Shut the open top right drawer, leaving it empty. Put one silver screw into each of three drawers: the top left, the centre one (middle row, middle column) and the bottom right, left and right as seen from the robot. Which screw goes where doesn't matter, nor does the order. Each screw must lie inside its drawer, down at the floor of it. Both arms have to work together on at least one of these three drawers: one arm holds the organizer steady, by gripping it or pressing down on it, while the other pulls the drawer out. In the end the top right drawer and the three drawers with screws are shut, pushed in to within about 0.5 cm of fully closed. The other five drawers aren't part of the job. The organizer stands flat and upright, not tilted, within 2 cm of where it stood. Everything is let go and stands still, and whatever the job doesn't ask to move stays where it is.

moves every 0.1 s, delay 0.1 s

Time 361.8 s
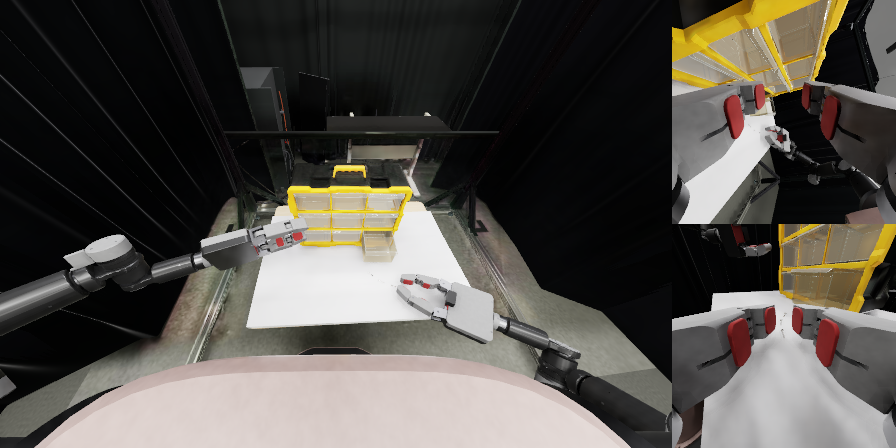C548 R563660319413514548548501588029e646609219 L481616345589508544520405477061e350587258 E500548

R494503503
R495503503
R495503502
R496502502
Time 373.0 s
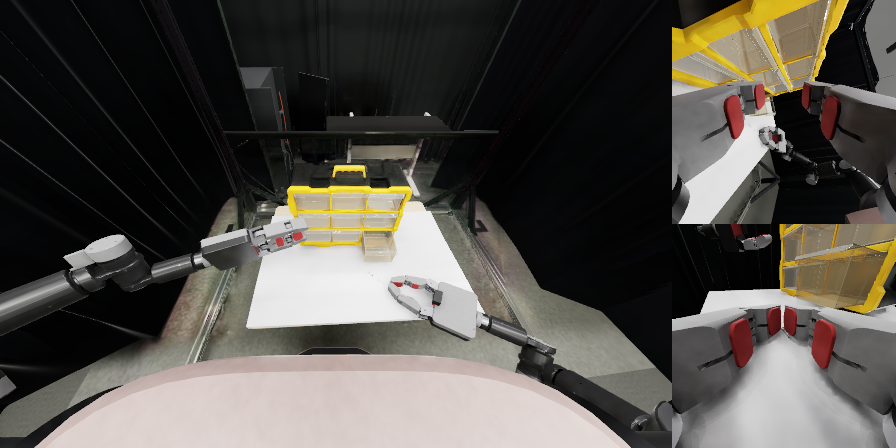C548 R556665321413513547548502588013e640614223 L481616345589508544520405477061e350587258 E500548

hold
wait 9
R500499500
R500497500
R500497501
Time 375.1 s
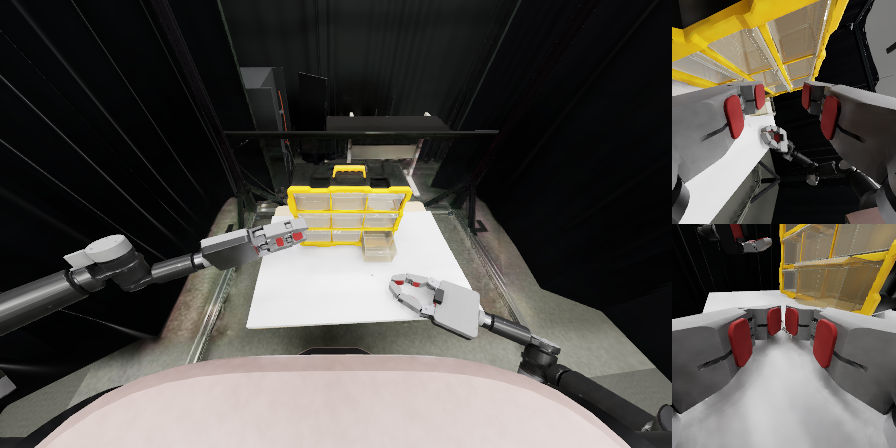C548 R556662321413513548548501588013e641613221 L481616345589508544520405477061e350586258 E500548

hold
R500494500e501493501 L500494500e499492500
R500487500e501486501 L499487500e499485500
R500482500e500482501 L499482500e499481499
R500481500e500482501 L500481500e500482499
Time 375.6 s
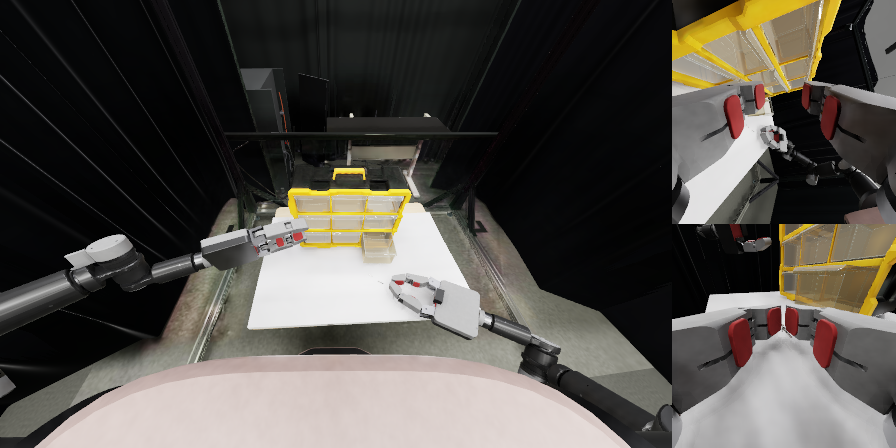C549 R552662320413514548548501588013e638613220 L477615344589508544520405477061e346586257 E500548

R500481500e500482501 L500481500e500482499
R500483499e498480503 L500483500e501482498
R500482501e497479503 L500482500e501480499
R500481501e499481502 L500481500e500480499
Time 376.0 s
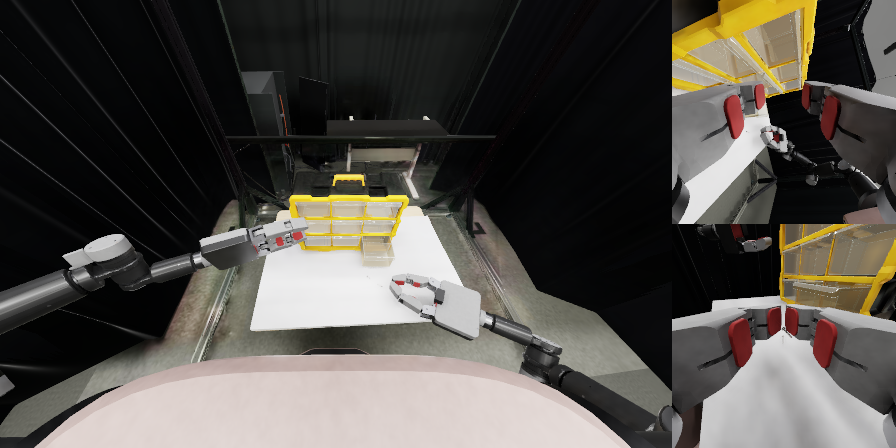C549 R551661322413514547547502588013e638612223 L476615345589508545520405477061e346586257 E500548

R500481500e500481501 L500482500e500481499
R500483499e498480503 L500483500e501482498
R500482500e497478503 L499481500e501480498
R499481501e499480502 L500481500e500480499
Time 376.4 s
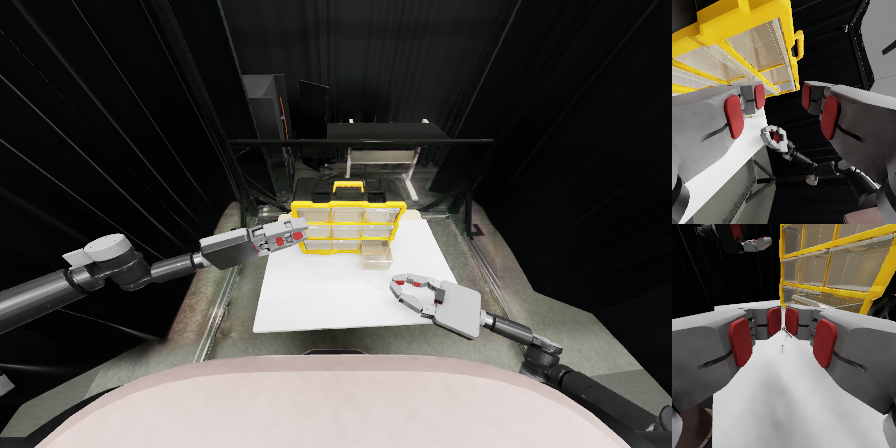C549 R552663321413514548548501587013e637614221 L477616345590508544520405477061e345587259 E500548

R499481500e500482501 L500482500e500481500
R500483499e498480502 L499483500e501482498
R500482500e497479503 L500481500e501480498
R500481501e499481502 L500481500e500481499
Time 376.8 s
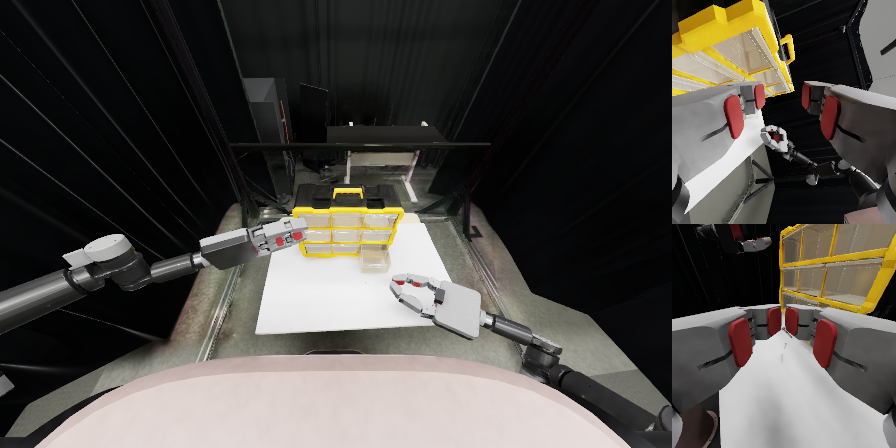C548 R552659323413514548548501588013e637610223 L476613347589508544520405477061e345584260 E500548

R500481500e500482501 L500482500e500482500
R500483499e498480502 L500483500e501481499
R500481500e498479503 L500481500e501480499
R500481501e499481502 L500481500e500481499
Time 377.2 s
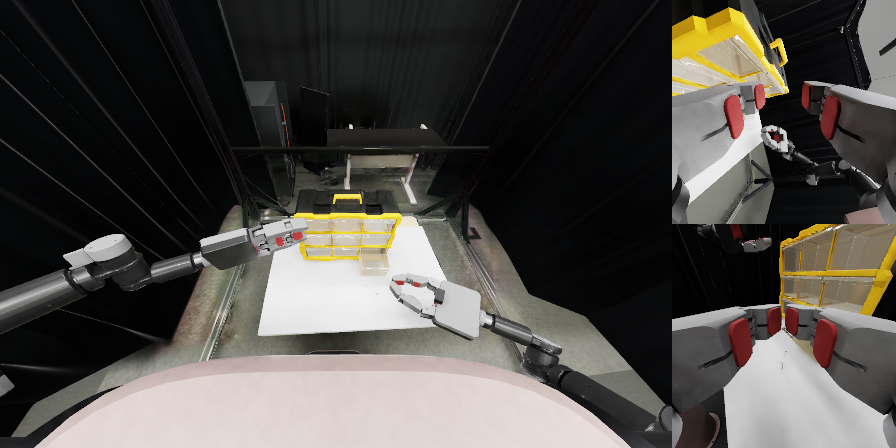C549 R548662322414514550550501586013e632613219 L474615347590508542520405477061e341586264 E500548

R500483500e498480503 L499483500e501481498
R500481500e497478503 L500481500e501480498
R500481500e499480502 L500481500e501481499
R500482500e500481501 L500482500e500481500
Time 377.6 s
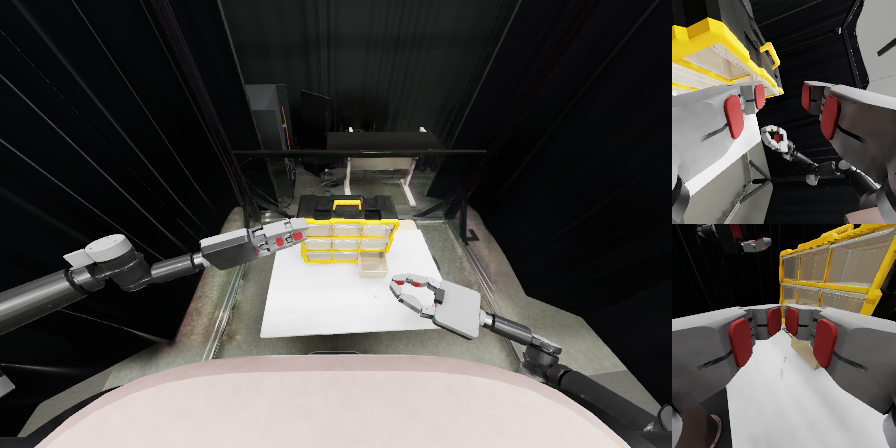C548 R550661325413514547547501588013e637612226 L474614348589508545520405477061e345585259 E500548

R500483499e498480503 L500483500e501481499
R500481501e497479503 L500481500e501480498
R499481501e499481502 L500481500e500481499
R500482500e500482501 L499482500e500482499
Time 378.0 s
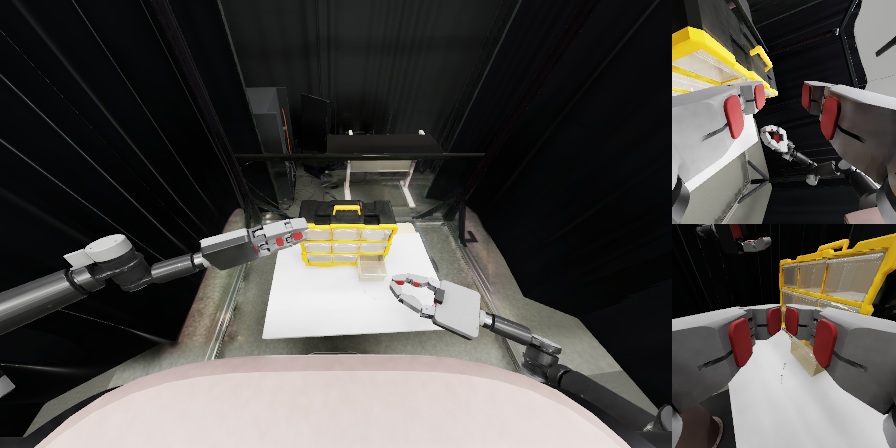C548 R550663326413514548548501588013e636614226 L475617349589508544520405477061e344587263 E500548

R500483499e498480502 L499483500e501482499
R500481500e498479503 L500481500e501480499
R500481501e499481501 L500481500e500481500
R500482500e500482501 L500482500e500482500
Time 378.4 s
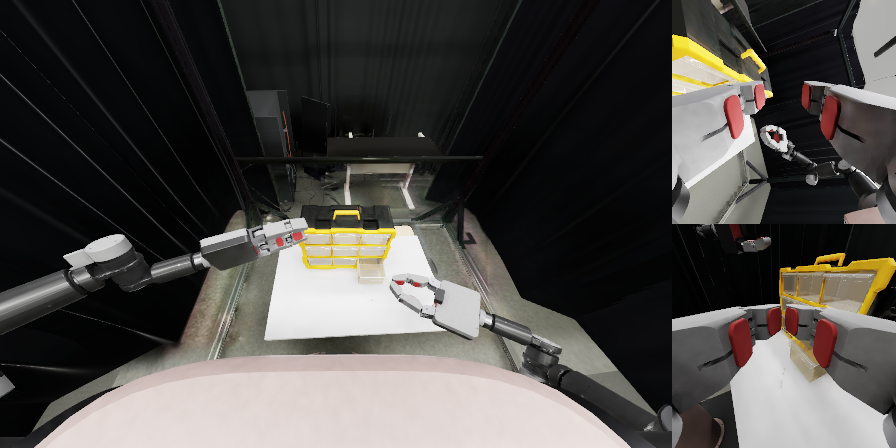C548 R550663326413514547547501588013e636614226 L474616349589508545520405477061e344587261 E500548

R500483499e498480502 L500483500e501482499
R500481500e498478502 L500481500e502480499
R500481501e499480501 L500481500e501481499
R500482500e500482501 L500482500e500482500
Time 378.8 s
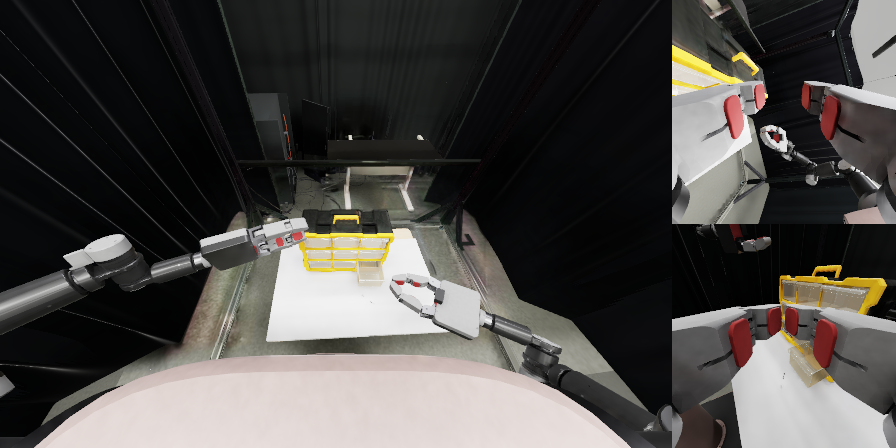C549 R549663320413514547548501588013e635613221 L474616343589508545520405478061e343587256 E500548

R500481500e500482500 L500482500e500482500
R500483499e498480502 L500483500e501481499
R500482500e497479503 L500481501e501480499
R500481501e499480501 L500481501e501481499
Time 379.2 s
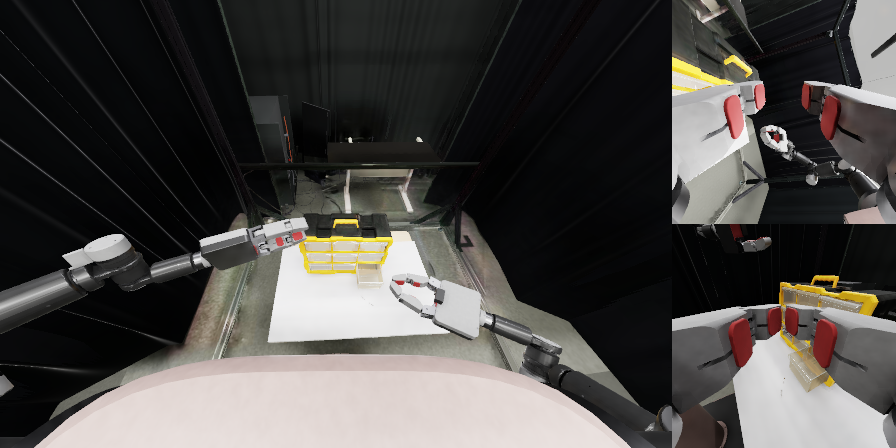C549 R549658324413514547548502588013e635609224 L474611347589508544520405477061e343582261 E500548

R500481501e500482501 L500482500e500482499
R500481500e500482500 L500482500e499482500
R499483499e498480502 L500483500e501481499
R500482500e498479503 L500481500e501480499
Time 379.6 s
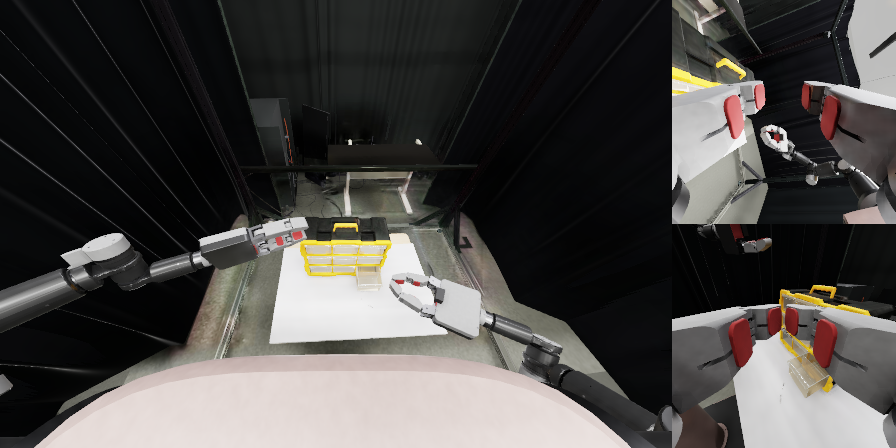C549 R549661320413514548549501587013e634613220 L474614344590508544520405477061e342586258 E500548

R500486500e499485501 L500486500e500486499
R500493500e500494501 L500494500e500493499
Re499498501 Le500498499
Re499498502 Le500498499
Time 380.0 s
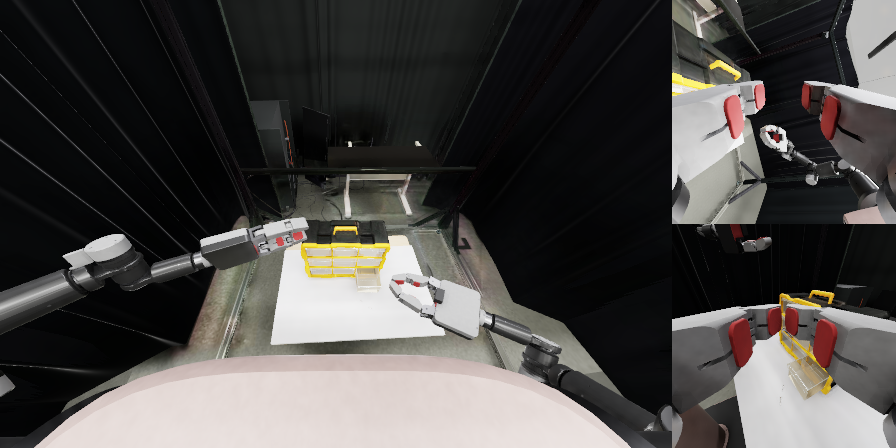C549 R550662325413514547547501588013e637613226 L475615348589508545520405477061e345587260 E500548

Re499498502 Le500498499
Re499498502 Le500499499
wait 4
R500500500
R500500501
R499501502499501501500
R498501502498502501500
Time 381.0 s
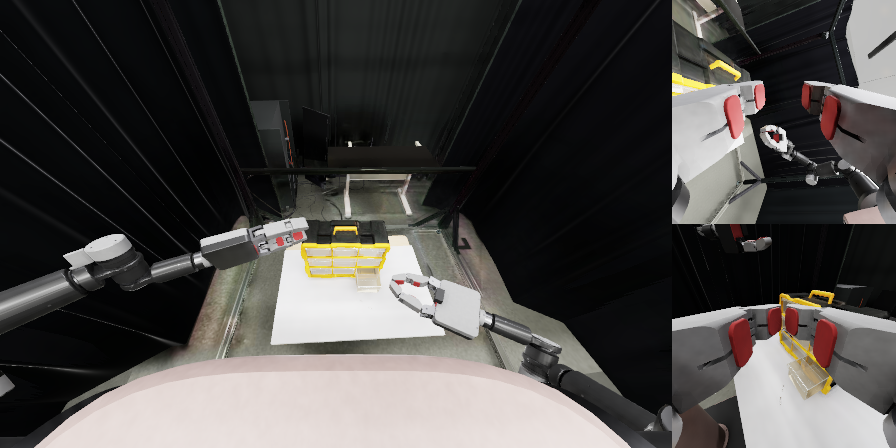C549 R550662325413514547547501588013e637613226 L475615348589508545520405477061e345587260 E500548

R497502503498503501500
R497503503498503501500
R497504505498504501500
R496504506497505501500
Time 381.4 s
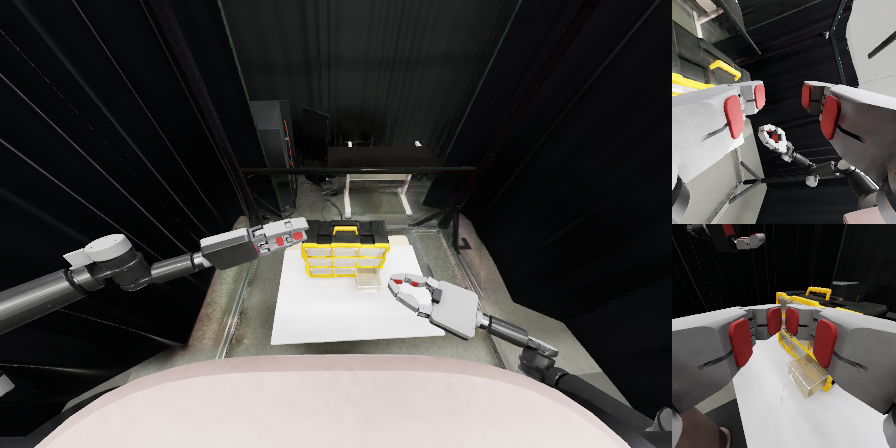C549 R549664327415514550551504586013e635614224 L475615348589508545520405477061e345587260 E500548

R496505505497505502500
R496506506497505502500
R496507507496506502500
R496507506496506502500
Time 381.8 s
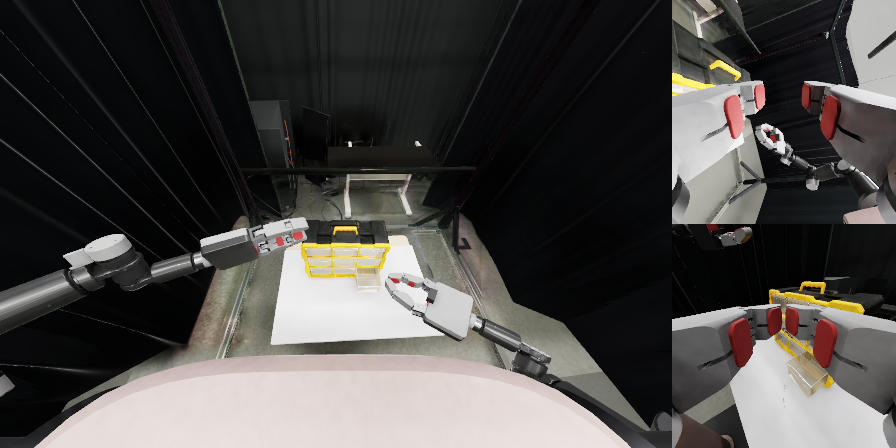C549 R548667330419515556558509581013e631616221 L475615348589508545520405477061e345587260 E500548

R496507506496506501500
R496508507496506501500
R497508506496505501500
R497507506495505501500
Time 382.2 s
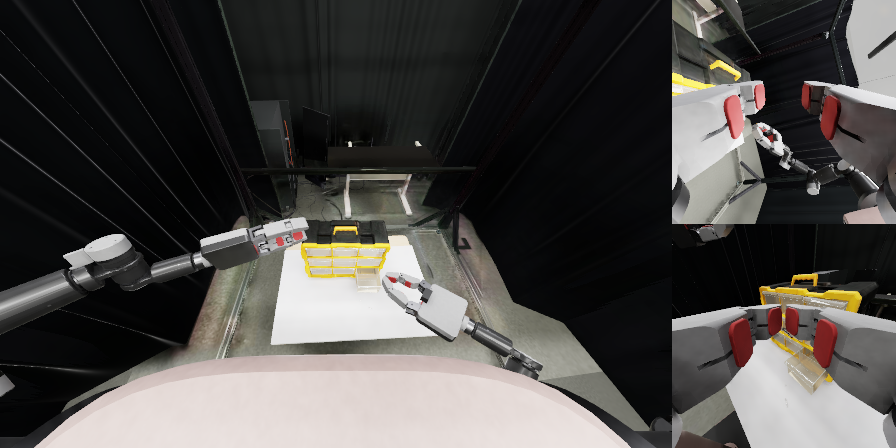C549 R547671333424517562565515575013e626618217 L475615348589508545520405477061e345587260 E500548

R497507506495505501500
R497508506496505501500
R497508506496505501500
R497507506496505501500
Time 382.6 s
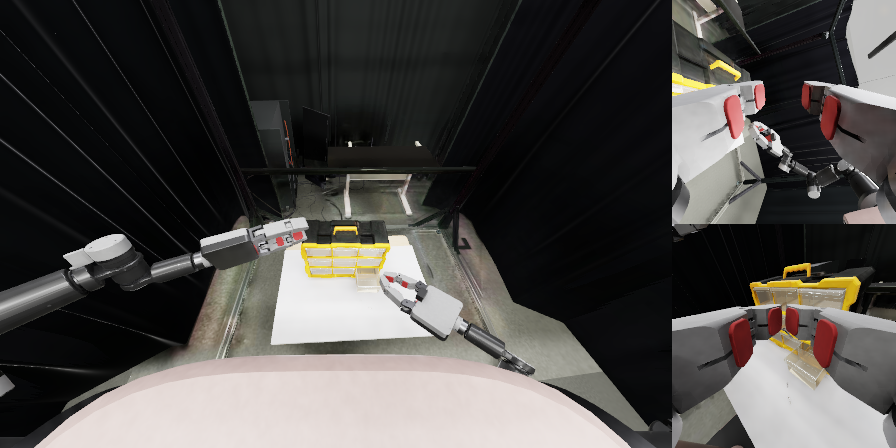C549 R546674335429521567570521568013e622619215 L475615348589508545520405477061e345587260 E500548

R498507506496505501500
R498508506496505501500
R498508505496505501500
R497507505496504500500
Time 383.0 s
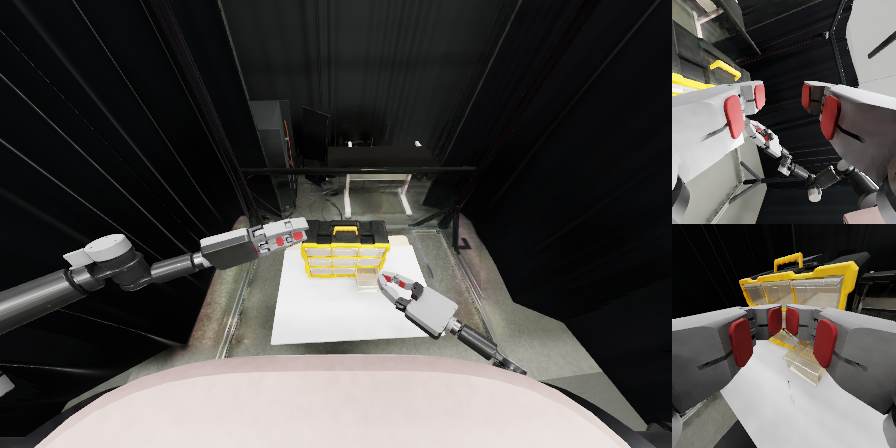C549 R545678338434525571575525561013e618620214 L475615348589508545520405477061e345587260 E500548

R498507506496504500500e496500499
R498507506496504501500
R498507505495504501500
R498507505496504500500
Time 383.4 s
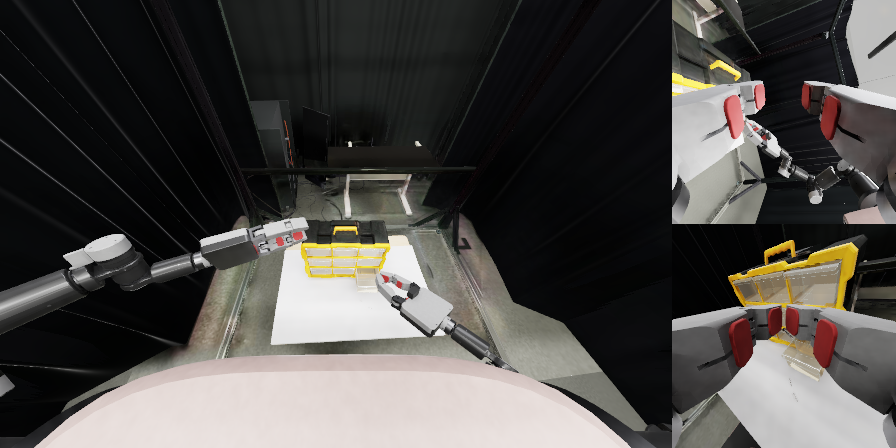C549 R544682340438529573578530555013e615620213 L475615348589508545520405477061e345587260 E500548

R498506505496504500500
R499506505496505500500
R498506505496504500500
R498506505496504500500
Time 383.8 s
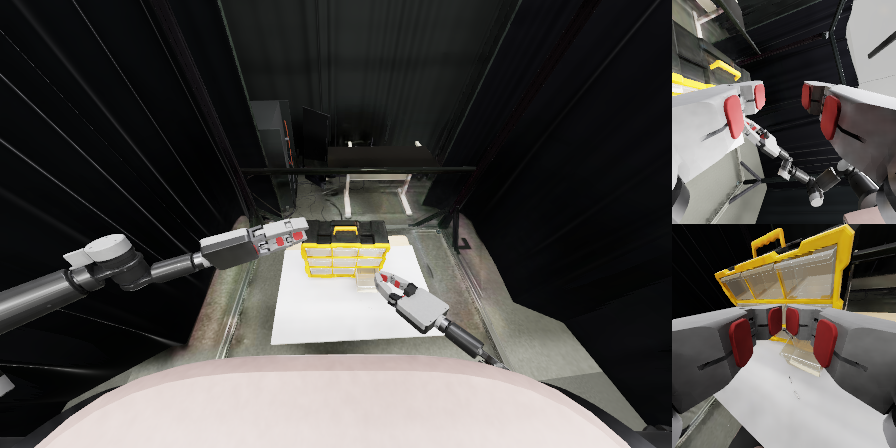C549 R544686342443534575582533548013e612621212 L475615348589508545520405477061e345587260 E500548

R499506505496504500500
R498505505496503500500
R498505505496503500500
R499505505497503500500
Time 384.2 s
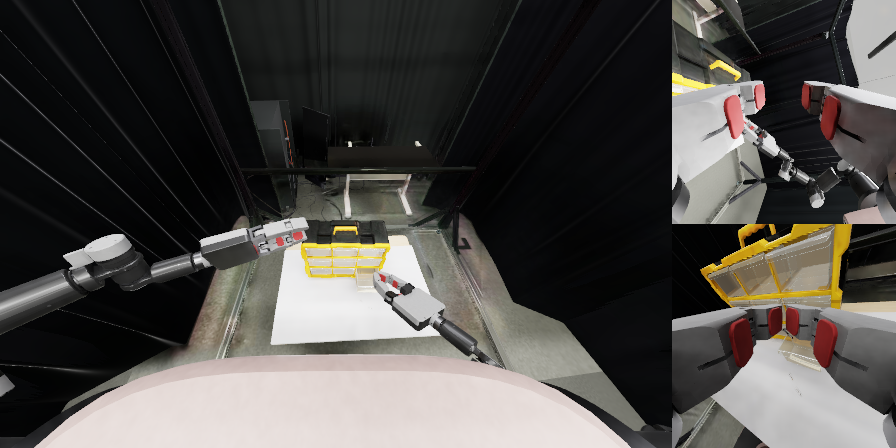C549 R543689344448540575585535540013e609622213 L475615348589508545520405477061e345587260 E500548

R499505504497503500500
R499504504496504500500
R499502503498502500500
R499501502498501500500
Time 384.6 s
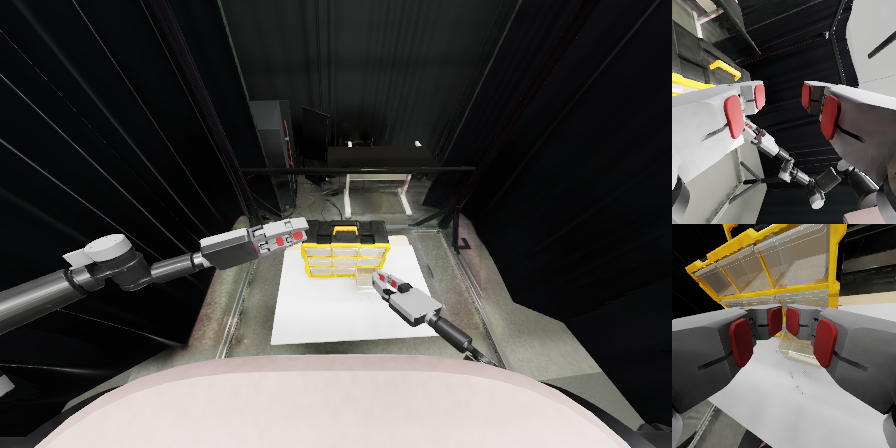C549 R543691346451543576586537535013e607622214 L475615348589508545520405477061e345587260 E500548

R499503503497502500500
R498502502
R499502502498502500500
R499503503498502500500
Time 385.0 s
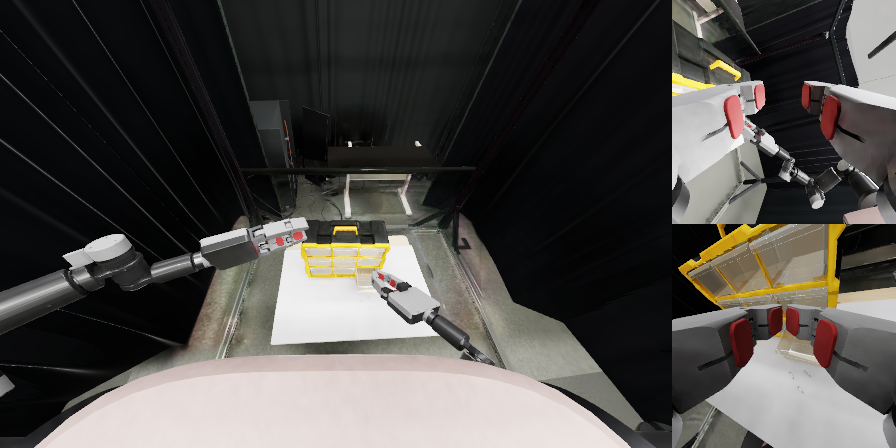C549 R543693347453546575587538532013e607623215 L475615348589508545520405477061e345587260 E500548

R499502503498502500500
hold
R499500501
R499501501499501500500
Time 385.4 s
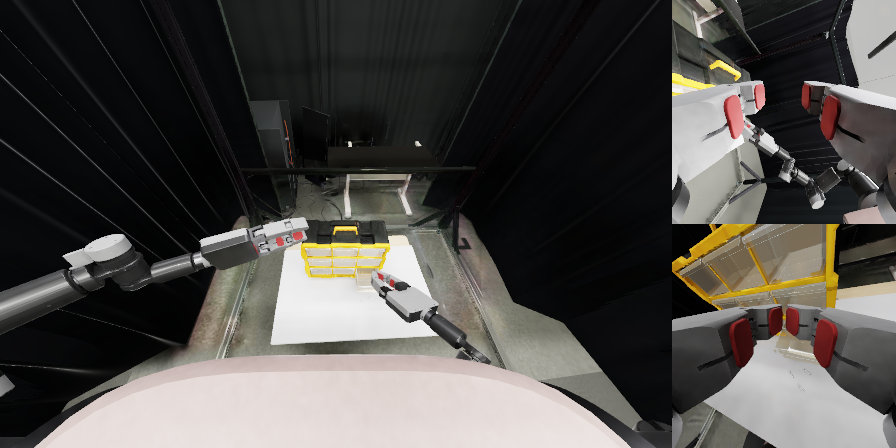C549 R543693348455547576588538529013e606623215 L475615348589508545520405477061e345587260 E500548

R499501502498501500500
R499501502498501500500
hold
R499500501
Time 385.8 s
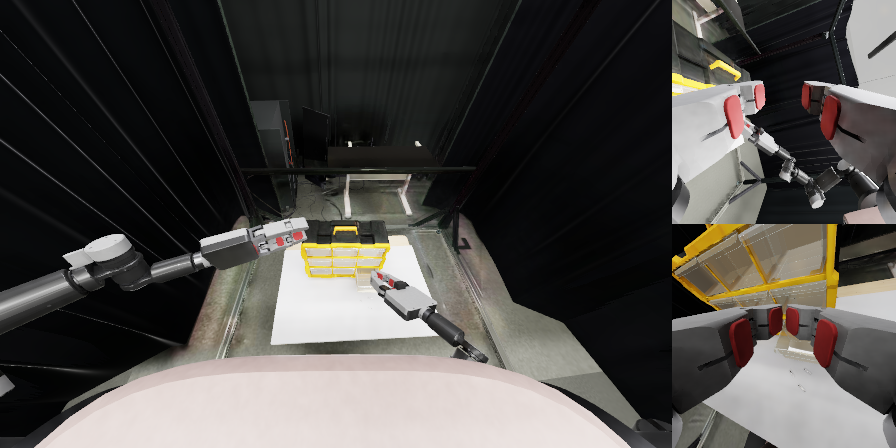C549 R543695348456549575588538527013e606623216 L475615348589508545520405477061e345587260 E500548

R499501501499501500500
R500501501498501500500
R499501501
R499501502499501500500
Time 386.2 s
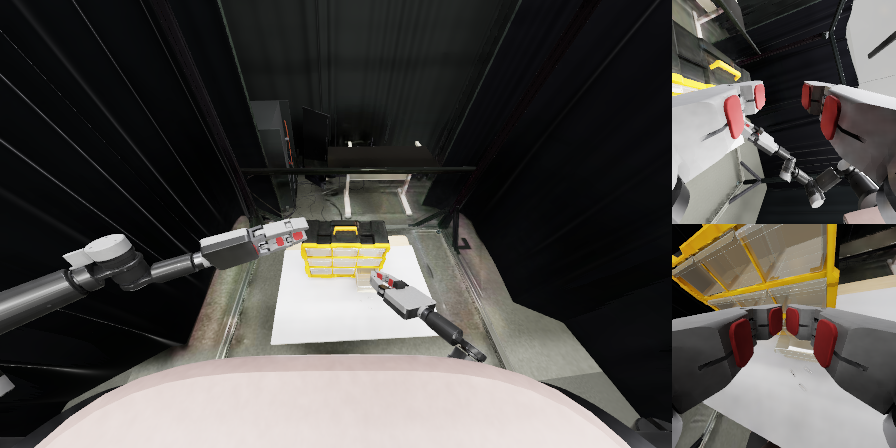C549 R542695348457550575589539525013e605624217 L475615348589508545520405477061e345587260 E500548

hold
R499500501499501500500
R500501501498501500500
R499501501
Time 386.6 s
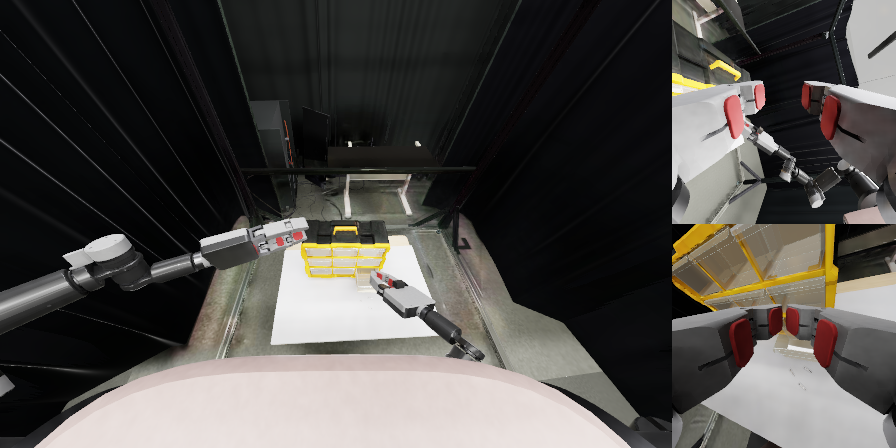C549 R542696349458552574589539523013e605624218 L475615348589508545520405477061e345587260 E500548

hold
hold
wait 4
R500497500501500500496
R500495499503498500500
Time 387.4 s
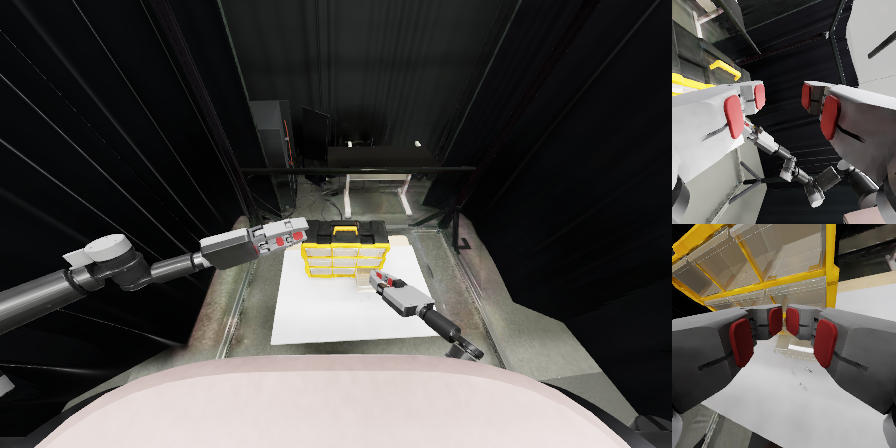C549 R542695349458552574589540523011e605624218 L475615348589508545520405477061e345587260 E500548

R500491497506496500500
R500489495508494501500
R501494496504496501500
R503494496504496500500
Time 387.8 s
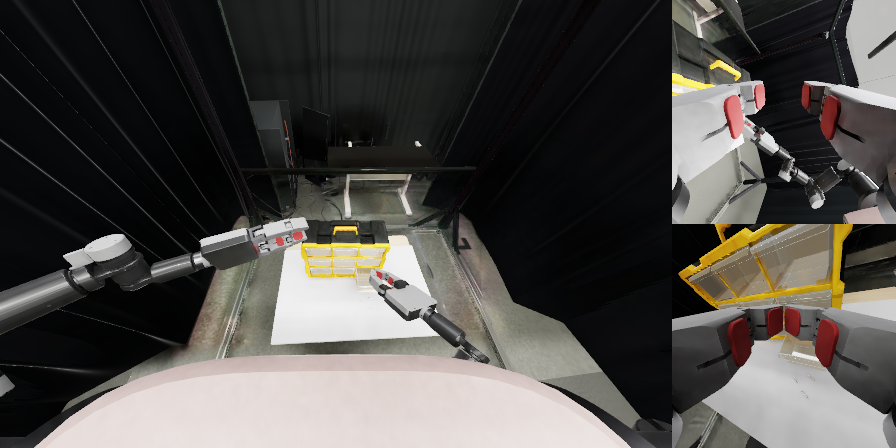C549 R541692349453545576587539531007e606623216 L475615348589508545520405477061e345587260 E500548

R501488495507494500500
R502490494506495499500
R501490494506495499500
R501489493507494500500
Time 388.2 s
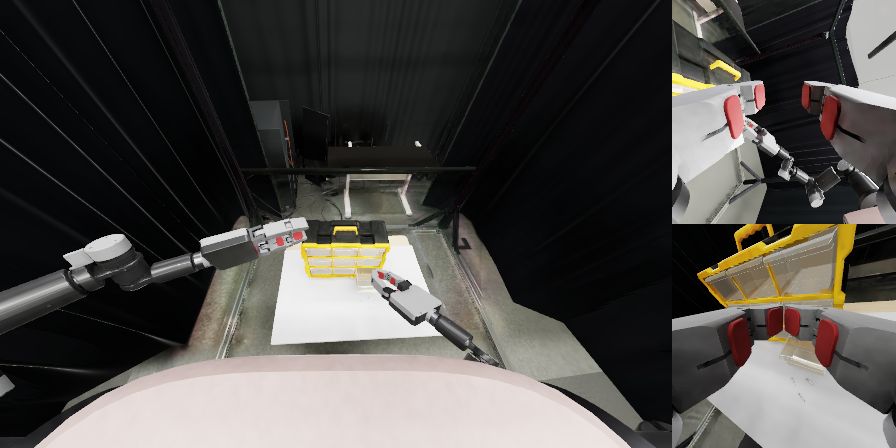C549 R541687347447538576584536541007e609622215 L475615348589508545520405477061e345587260 E500548

R502489493507494500500
R502493496504496500500
R501493496503496500500
R500489494505495500500
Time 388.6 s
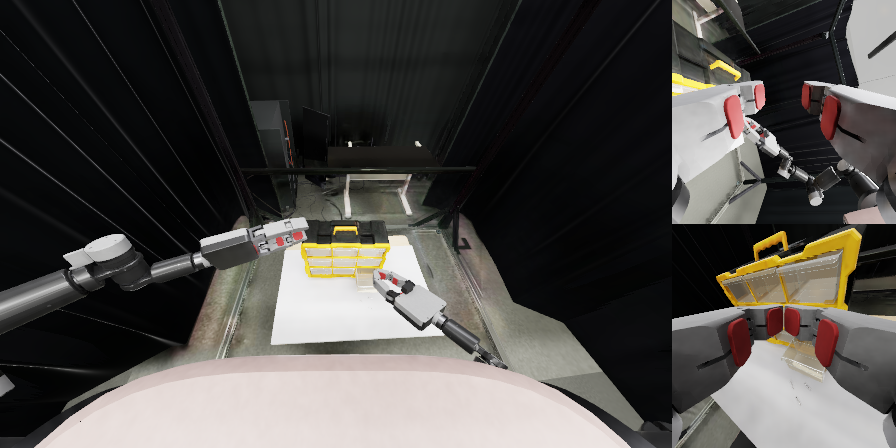C549 R542683344441532574580532550007e612621214 L475615348589508545520405477061e345587260 E500548

R501488493506494499500
R502491494505495499500
R502491494505495500500
R501489493506494500500
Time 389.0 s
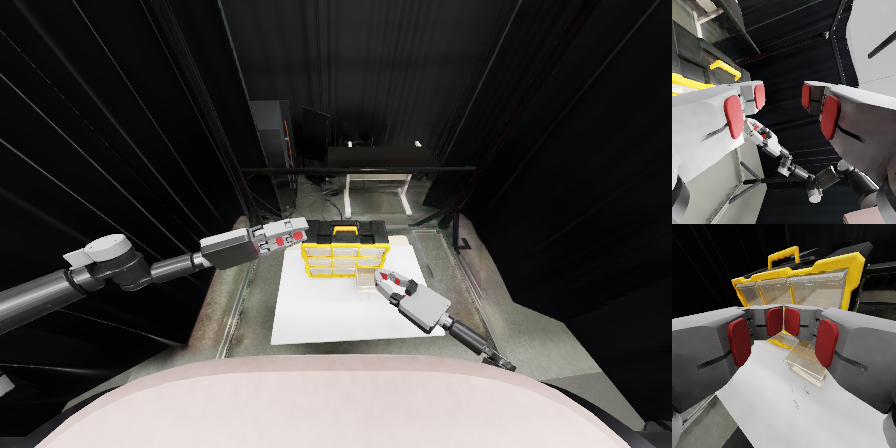C549 R542679341435526571576528559007e616621215 L475615348589508545520405477061e345587260 E500548

R502488493506494499500
R502489494505495499500
R502490493505494500500
R502489493505494500500
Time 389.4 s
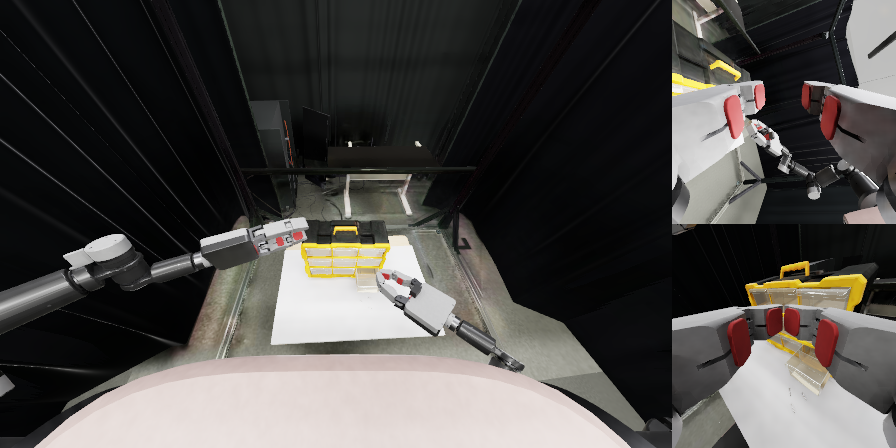C549 R542674338429520567570522567007e620620217 L475615348589508545520405477061e345587260 E500548

R502489493505494499500
R502488493505494499500
R502489493505494499500
R502489492505494499500
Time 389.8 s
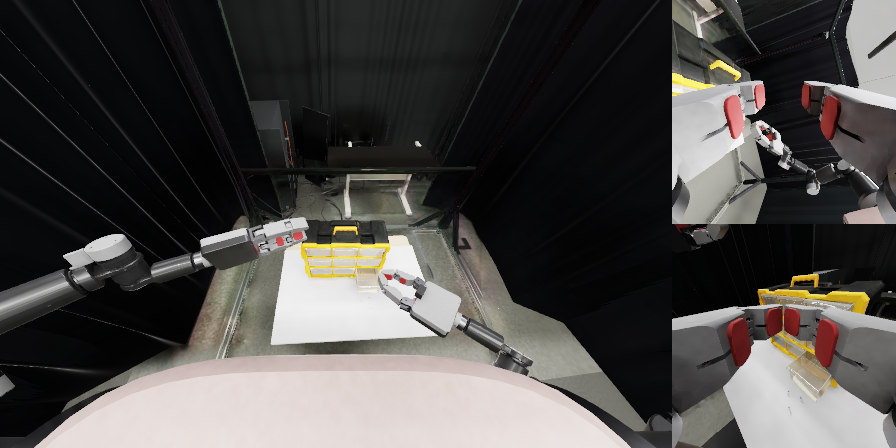C549 R543669335423516562564516575007e625618220 L475615348589508545520405477061e345587260 E500548

R503488492505494499500
R503488493505494499500e516494509
R502493496503496500500e511495507
R501493495502496500500
